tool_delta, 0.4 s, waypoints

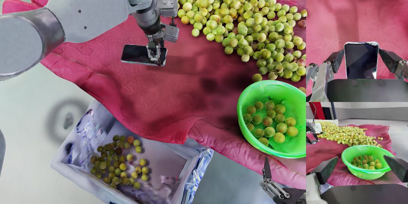R 345 620 68, 12 26 96, 99 -4 -12, 101. L 28 734 442, 23 97 -8, -16 -4 -99, 76. Camera 831, 0 94 34, 100 0 0

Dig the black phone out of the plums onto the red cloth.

L466453547503497491490
